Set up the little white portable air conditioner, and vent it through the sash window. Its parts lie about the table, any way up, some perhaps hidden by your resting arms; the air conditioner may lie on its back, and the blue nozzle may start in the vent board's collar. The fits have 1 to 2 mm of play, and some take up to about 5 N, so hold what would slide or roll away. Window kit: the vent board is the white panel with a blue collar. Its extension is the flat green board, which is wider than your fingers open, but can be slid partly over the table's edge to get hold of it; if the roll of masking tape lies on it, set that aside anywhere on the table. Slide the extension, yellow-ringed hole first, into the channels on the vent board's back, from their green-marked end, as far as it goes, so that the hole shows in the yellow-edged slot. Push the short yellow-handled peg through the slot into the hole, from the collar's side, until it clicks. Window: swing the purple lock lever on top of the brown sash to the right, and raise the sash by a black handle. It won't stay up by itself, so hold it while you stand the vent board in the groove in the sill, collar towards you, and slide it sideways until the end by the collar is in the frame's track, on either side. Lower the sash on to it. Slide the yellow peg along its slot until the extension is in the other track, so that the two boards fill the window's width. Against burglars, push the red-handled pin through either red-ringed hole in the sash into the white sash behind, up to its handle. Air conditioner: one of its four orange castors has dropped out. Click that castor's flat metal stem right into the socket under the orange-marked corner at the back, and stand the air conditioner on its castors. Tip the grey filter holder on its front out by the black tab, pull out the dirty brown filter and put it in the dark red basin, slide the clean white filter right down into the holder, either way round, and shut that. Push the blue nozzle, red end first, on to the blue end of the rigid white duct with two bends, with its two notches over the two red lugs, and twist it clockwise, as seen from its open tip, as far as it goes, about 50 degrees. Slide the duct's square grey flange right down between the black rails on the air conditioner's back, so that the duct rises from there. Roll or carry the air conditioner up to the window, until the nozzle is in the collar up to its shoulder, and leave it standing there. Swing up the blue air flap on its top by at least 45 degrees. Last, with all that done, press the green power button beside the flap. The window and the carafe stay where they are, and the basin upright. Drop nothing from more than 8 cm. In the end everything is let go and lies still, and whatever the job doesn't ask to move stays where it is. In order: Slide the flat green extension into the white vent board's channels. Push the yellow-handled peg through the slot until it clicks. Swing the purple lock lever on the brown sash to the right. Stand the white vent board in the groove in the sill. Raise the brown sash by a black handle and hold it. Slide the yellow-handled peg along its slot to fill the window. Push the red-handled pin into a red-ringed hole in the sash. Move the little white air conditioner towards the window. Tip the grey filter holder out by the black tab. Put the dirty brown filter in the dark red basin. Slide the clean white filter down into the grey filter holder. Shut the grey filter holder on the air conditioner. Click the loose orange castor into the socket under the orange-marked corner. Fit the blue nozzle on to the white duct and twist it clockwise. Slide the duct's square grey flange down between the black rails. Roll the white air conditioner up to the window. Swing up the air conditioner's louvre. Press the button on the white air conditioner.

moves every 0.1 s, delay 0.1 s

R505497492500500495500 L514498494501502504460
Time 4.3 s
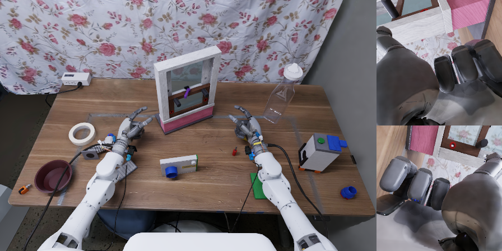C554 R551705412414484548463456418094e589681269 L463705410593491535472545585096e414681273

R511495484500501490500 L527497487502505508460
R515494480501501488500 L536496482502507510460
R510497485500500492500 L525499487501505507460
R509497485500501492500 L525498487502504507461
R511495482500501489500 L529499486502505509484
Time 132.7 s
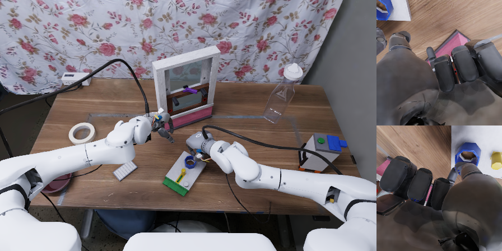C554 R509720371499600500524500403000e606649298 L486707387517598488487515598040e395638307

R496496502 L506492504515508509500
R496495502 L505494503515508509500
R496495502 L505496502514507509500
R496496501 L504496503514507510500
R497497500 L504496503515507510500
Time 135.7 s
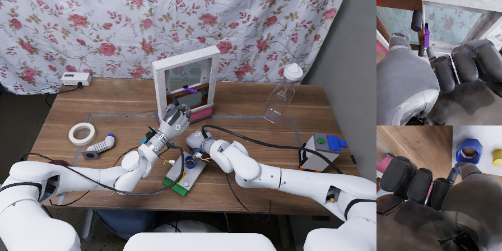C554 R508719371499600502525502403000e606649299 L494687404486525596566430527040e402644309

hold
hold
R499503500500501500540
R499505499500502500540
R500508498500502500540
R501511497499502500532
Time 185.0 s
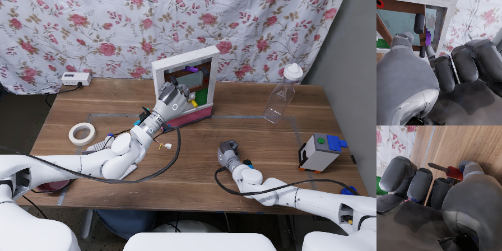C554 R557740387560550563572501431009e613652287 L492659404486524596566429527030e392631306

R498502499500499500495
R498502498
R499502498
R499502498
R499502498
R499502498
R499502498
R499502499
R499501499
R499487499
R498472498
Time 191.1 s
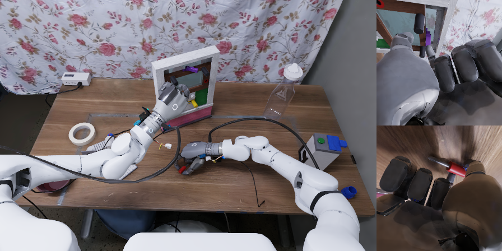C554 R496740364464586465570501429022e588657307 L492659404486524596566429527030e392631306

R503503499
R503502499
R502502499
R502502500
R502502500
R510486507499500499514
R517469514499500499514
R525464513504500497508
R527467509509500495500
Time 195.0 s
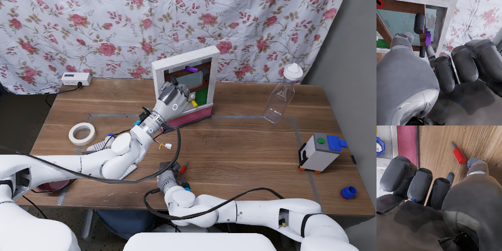C554 R493731355553566553571499430035e581673294 L492659404486524596566429527030e392631306

R492499504502500499500
R495499503
R498499502
R499498502
R499498502
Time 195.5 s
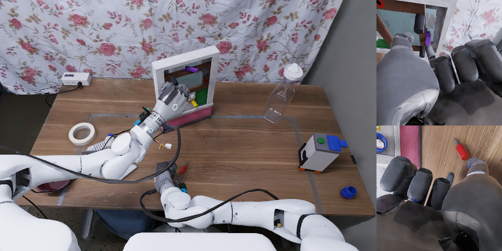C554 R491731355554564554571499430035e578674294 L492659404486524596566429527030e392631306

R499498502
R499498502
R499498502
R499499502
R499499502
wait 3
R505505507500493500500
R511509514500485500500
R519510518501487498500
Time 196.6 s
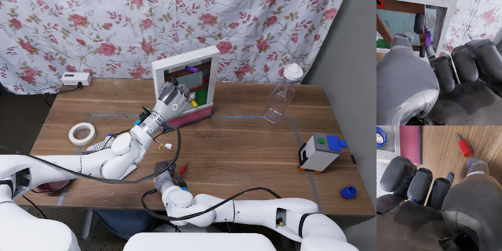C554 R490732357549565558576500435035e581673294 L492659404486524596566429527030e392631306

R518507517501493498500
R511506512500495499500
R510506509500496499500
R509506508
R507507505
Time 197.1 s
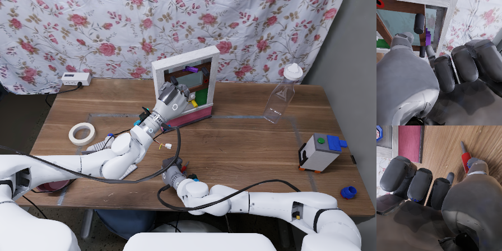C554 R495735363542564564584500445035e590667296 L492659404486524596566429527030e392631306

R506507504
R505507504
R505507504
R505506503
R503504501
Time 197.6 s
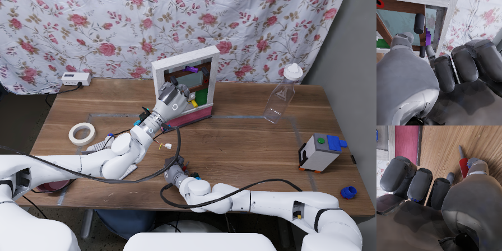C554 R497738366542564564584500446035e590667296 L492659404486524596566429527030e392631306

R503502500
R502501500
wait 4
R500502499
R500504499
R500505499
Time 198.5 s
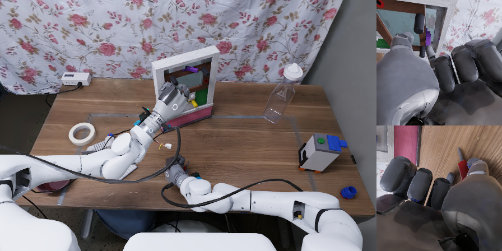C554 R498738366542564564584499445035e591667296 L492659404486524596566429527030e392631306

R500506499
R499505499
R500500500
R500500500
hold
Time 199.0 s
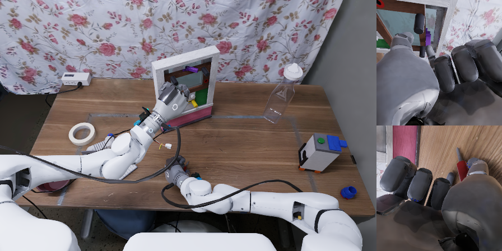C554 R498739367542564564584500445035e590667296 L492659404486524596566429527030e392631306

hold
R500501499500500500463
R499502499500500500463
R499502499500500500490
R499503499500500500491
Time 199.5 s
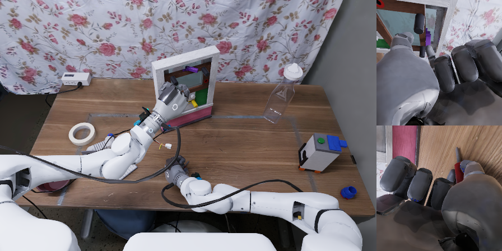C554 R498739366542564564584500445013e590667296 L492659404486524596566429527030e392631306

R499503499500500500491
R499504498
R499505498
R499505497
R499506496
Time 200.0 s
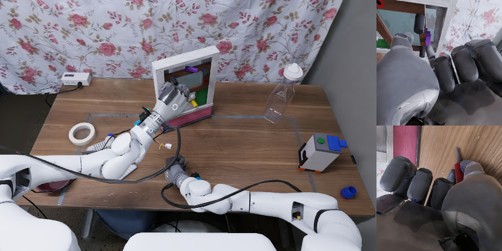C554 R498739367542563565584500445013e590667296 L492659404486524596566429527030e392631306

R499506496
R499507495
R499507495
R500507495
R500507495
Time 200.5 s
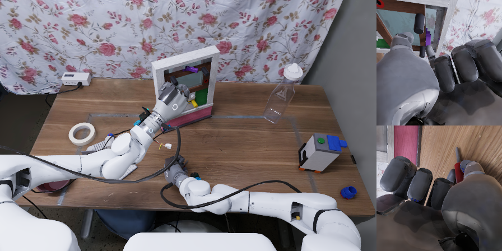C554 R497740367542563565583501445013e590667296 L492659404486524596566429527030e392629306

R500507494
R500507494
R500507494
R500507494
R501507494
R501507494
R500492495 L508480510496506504500
R500477495 L516461519493512508500
R498465505500494499491 L508444521495514506500
R497457517501490499491 L499448518494513503500
R499458524502486497491 L481471510490510500500
R497459527503484497491 L471483505489508497500
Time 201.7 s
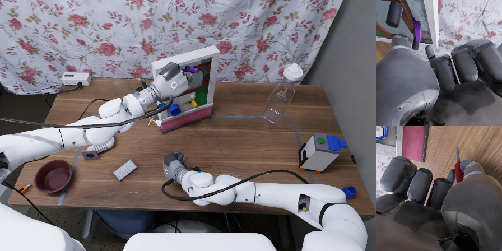C554 R496729367537565567589497454013e594661300 L495647410504540592576439523030e388615304

R499470522502489497491 L474491504493504498500
R500470523502490497491 L473501499493504497500
R497468522501486496491 L471508491490506494500
R500472522502489497491 L472509496492503495500
R501472523503491498491 L475512494494502495500
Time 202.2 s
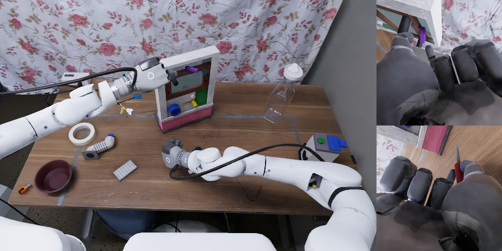C554 R494716375523563574597492476013e598647308 L483647408517553583574437525030e383610296

R500476519501490497491 L477519486494503494500
R500472521501489497491 L471526484493502493500
R500470523502489497491 L472529483492502493500
R499471522502488497491 L472529483492503493500
R498472522502488497491 L472528483493503493500
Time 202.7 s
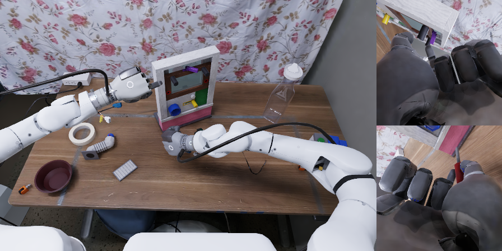C554 R494705382511562577599487496013e598636313 L471654401529559576567431527030e380613290

R499479516502493498491 L481520490495501496500
R499479515501494498491 L481520489494501496500
R497479515500490497491 L480521485494502493500
R497473520501488497491 L472528483493502493500
R499480516502493498491 L481522488494501496500
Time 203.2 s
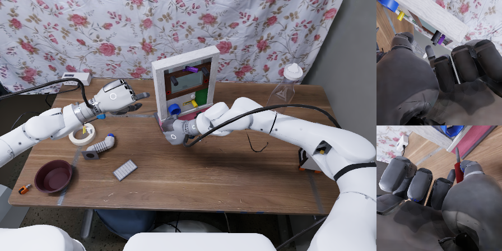C554 R493696389500562578598483514013e595627318 L461663394539561569561427531030e378615286

R499478516501492497491 L491511496497500499500
R497476516500487496491 L499502500
R497474519501489497491
R498478519501493498491
R497485515501493498491 L501502499
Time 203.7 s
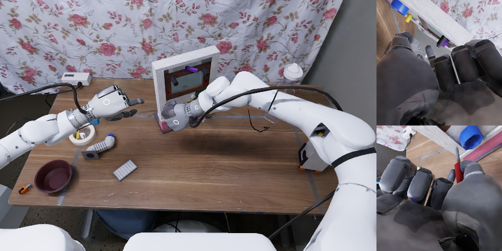C554 R492685396489562577593479531013e590617322 L457667392540563567560427533030e378616286

R497487515501494498491
R497489512501496498491
R496493511
R496497509
R496500508
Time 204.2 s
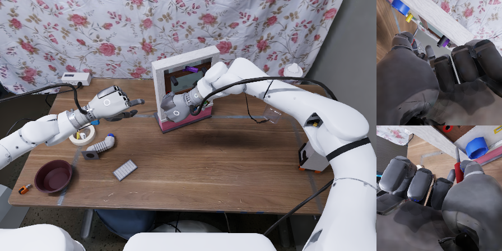C554 R491681402485562577590476537013e585612325 L458667392540563566560427533030e378616286

R496500508
R496499508
R496499508
R497499505
R498499503
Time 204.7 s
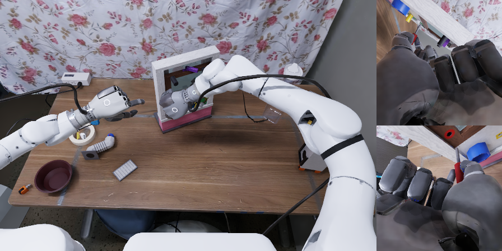C554 R489681405485562577590476537013e582612326 L458667392540563566560427533030e378616286

hold
hold
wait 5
R500499502503496502491
R500497504506494503491
R503499504507494503491
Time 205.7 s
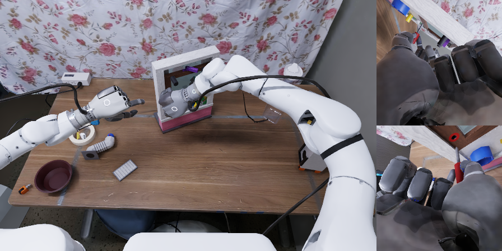C554 R489679406481559579589476540013e582612326 L458667392540563566560427533030e378616286

R502500503507493503491
R502502500504496502491
R502503498
R501502498
hold
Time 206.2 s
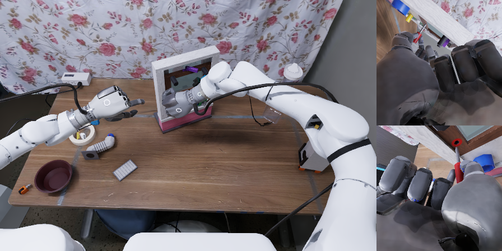C554 R489679408474552581586475544013e586614324 L458667392540563566560427533030e378616286

hold
hold
hold
R499501501
R498501503500501500491
R499501503
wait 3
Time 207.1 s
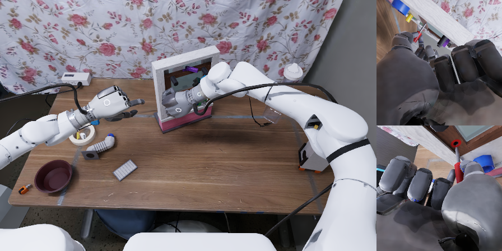C554 R489679408474552582587475543013e586614325 L458667392540563566560427533030e378616286

R499500500500501500491
R499499500501502501491
hold
hold
hold
hold
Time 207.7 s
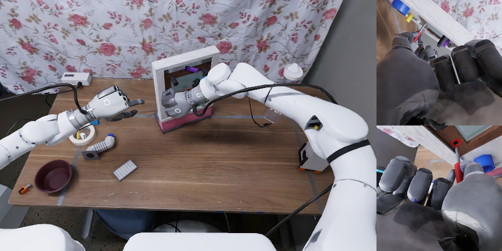C554 R489679408475551582588475542013e586614324 L458667392540563566560427533030e378616286

R499499504
R498500506
R497500505
R497500505
R496500506
R497500505
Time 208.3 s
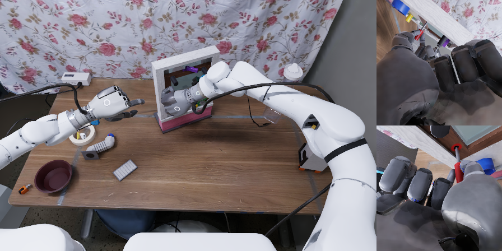C554 R488679410476551582588476541013e585614325 L458667392540563566560427533030e378616286

R497501505
R497501506
R498501505
R498501505
R497501506
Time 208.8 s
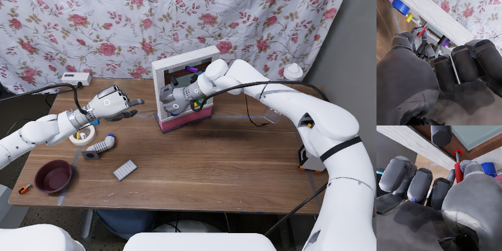C554 R487679413475551582588476541013e582614326 L458667392540563566560427533030e378616286

R497501505
R497500505
R497500506
R498500505
R498501506
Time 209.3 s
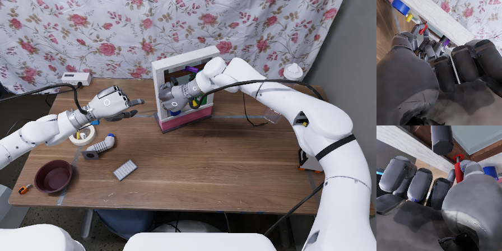C554 R486679415475551582588476541013e579615327 L458667392540563566560427533030e378616286

R497501507
R497500505
R497500505
R497500506
R500500500
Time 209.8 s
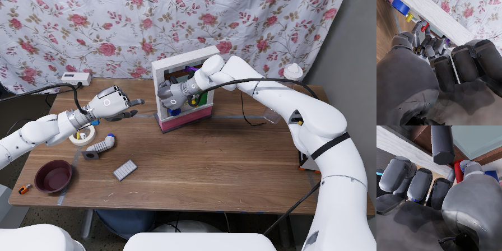C554 R485679418475551582588476541013e576615328 L458667392540563566560427533030e378616286

R500500500500500500491
hold
hold
R499500501500500500529
R500499501500500500529
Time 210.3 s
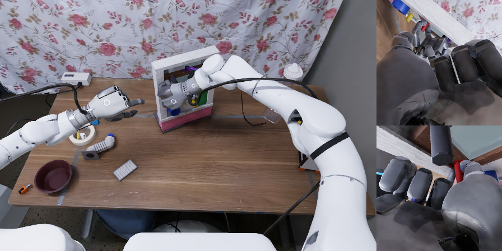C554 R485679418475552582588476542014e576614328 L458667392540563566560427533030e378616286

R500499501500500500520
R500499501
hold
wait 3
R504500488
R509500479
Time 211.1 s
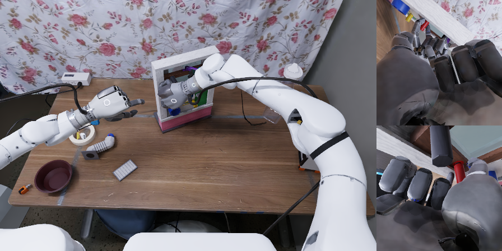C554 R485679418475552582588476541036e577614328 L458667392540563566560427533030e378616286

R511500475
R508500486
R505501488500500502500
R506502488
R506503486500500503500
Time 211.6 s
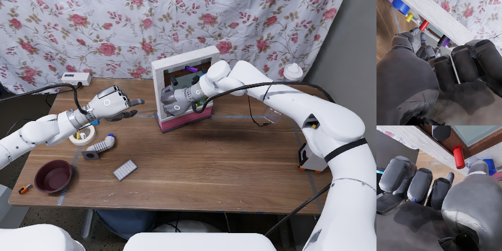C554 R488679410475551582588477541036e586614325 L458667392540563566560427533030e378616286

R504502489
R504502492499500502500
R502503494500501507500
R500504495500501513500
R502508495499501509500
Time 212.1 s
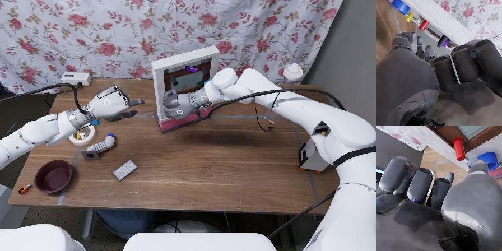C554 R489678406471547583590484541036e592618321 L458667392540563566560427533030e378616286

R502509496499501510500
R498506497501501514500
R502508497500502510500
R503509496498501503500
hold
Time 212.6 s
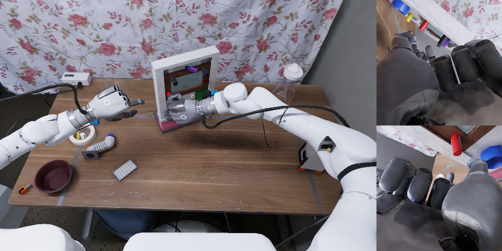C554 R489682405465542584592500539036e597626317 L458667392540563566560427533030e378616286

hold
hold
R500499503500500500463
R499500506500500500463
R497500508500500500490
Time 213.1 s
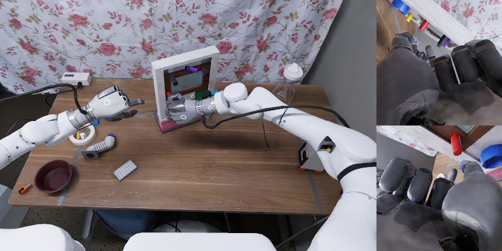C554 R489682405464542583592500539005e597626317 L458667392540563566560427533030e378616286

R497499508
R498498506
R498498506
R497499506
R498499505
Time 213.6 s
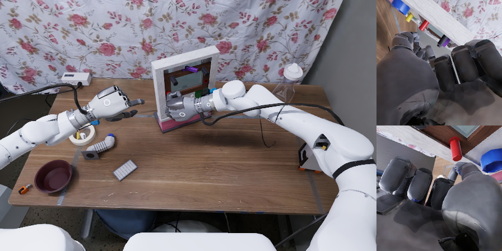C554 R488682408464543583592501539000e595626319 L458667392540563566560427533030e378616286

R499499503
hold
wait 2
R500499501
R499499502
R499499503
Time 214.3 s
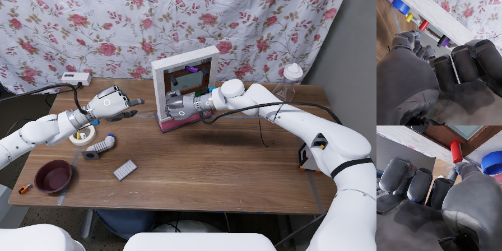C554 R487682409464542583592500539000e593626319 L458667392540563566560427533030e378616286

R498499504
R498500504
R498500503
R499500503
R500500504
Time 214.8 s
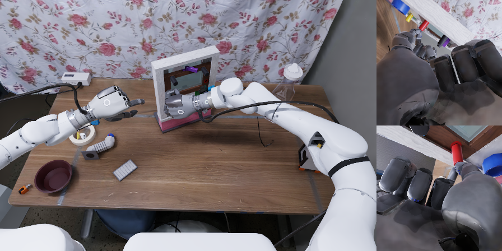C554 R487682410464542583592501539000e592626320 L458667392540563566560427533030e378616286

R500500500
hold
hold
hold
hold
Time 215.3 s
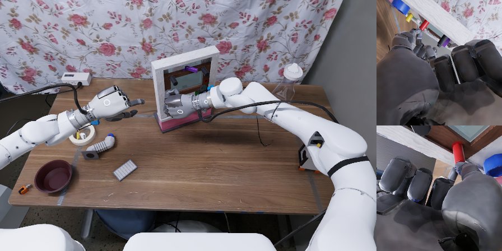C554 R486681411464542583592501539000e592626320 L458667392540563566560427533030e378616286

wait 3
R500501501
R499501502
R499500503
R498500503
R499500503
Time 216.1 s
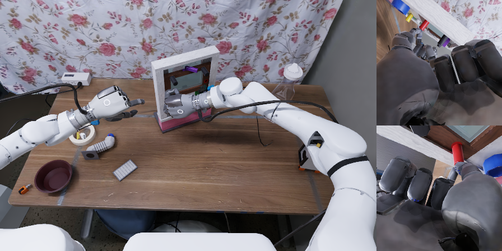C554 R486682411464542583592501540000e591626320 L458667392540563566560427533030e378616286

R500500503
R500500502
R500500502
R500500502
R500500502
R500500502
R500500502
R500499503
R501498503
R501498503
R501497503
R501497503
R501497503
R500497502
R500497502
R500498503
R500498502
R501498502
R501498502
R506500490500500501540
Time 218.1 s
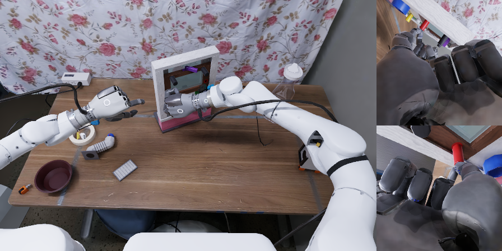C554 R486681411464543583592500540000e592626320 L458667392540563566560427533030e378616286

R512501478499501501540
R511497477495505505540
R505492480492508509540
R501486486491510511540
R500486489491511512531
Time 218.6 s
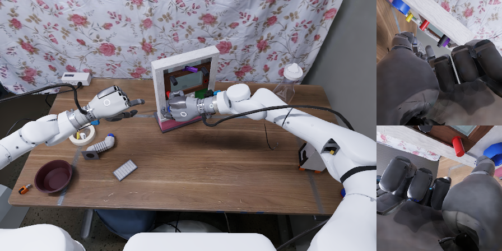C554 R490678404468545583595512530069e600627315 L458667392540563566560427533030e378616286

R500485490491511512515
R500485489490512512506
R500483489490512513500
R499483489491511513500
R499484490490511513500
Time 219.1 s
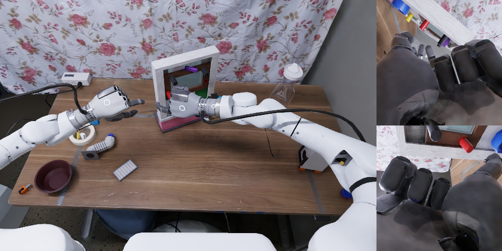C554 R490669400475553581593536505091e606630309 L458667392540563566560427533030e378616286

R499484490490511512500
R499483490491512512500
R499483489491512513500
R498484488490511513500
R498485488490511513500
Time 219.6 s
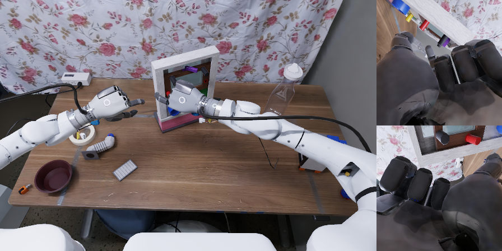C554 R490661396479562576581554478091e610634304 L458667392540563566560427533030e378616286

R498483489490511513500
R498483489490511513500
R498483489491512513500
R498483489491512513500
R495483487490511513500
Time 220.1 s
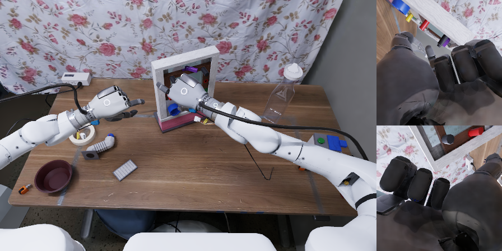C554 R491652393481569569560564452091e610638301 L458667392540563566560427533030e378616286

R495482488490510514500
R495481488490510514500
R496482488490511513500
R495481488490511514500
R494481488490511514500
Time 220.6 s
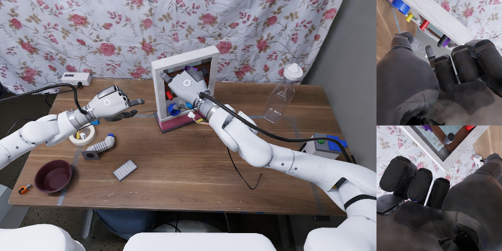C554 R491644389479576561532564430091e605644303 L458667392540563566560427533031e378616286

R495481488490511514500
R494481488491511514500e470513516
R496482488491510513500e471509516
R496485487490509513500
R511487487493507509500
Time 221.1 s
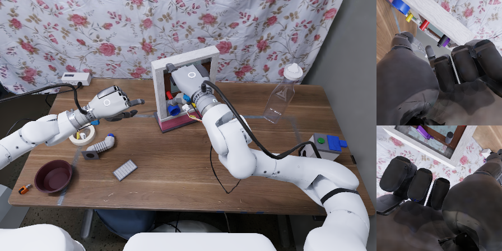C554 R492635385473580553501555417091e595649309 L458667392540563566560427533031e378616286

R523490487496504506500
R520494493498502503500
R523498494e518505483
R530501492e527506474
R539500492
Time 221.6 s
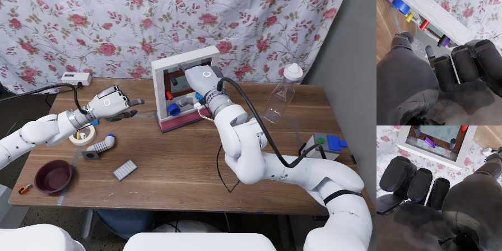C554 R501632380469582549493550413091e598648307 L458667392540563566560427533031e378616286

R527499494
R527498494
R530500492
R540498493
R528498495
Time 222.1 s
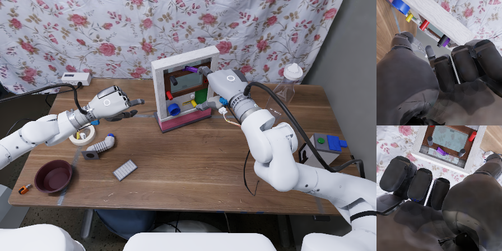C554 R516632376469582548494549413091e612647292 L458667392540563566560427533031e378616286

R529498495e517500464
R531501492e518501453
R541500492
R530500495
R531501496
